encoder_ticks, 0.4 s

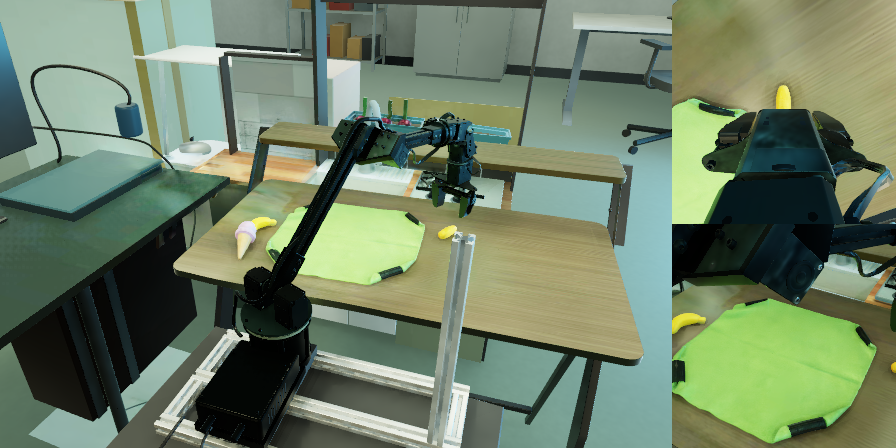R joints -24 45 -37 0 81 5, 422 -185 68, 2 -1 -100, -49 -87 0, 55. Camera -502 -260 528, 83 28 -49, 32 -95 0
1780,2566,1622,2046,2971,2104,55

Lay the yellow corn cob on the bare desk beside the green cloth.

1782,2561,1611,2046,2983,2104,56
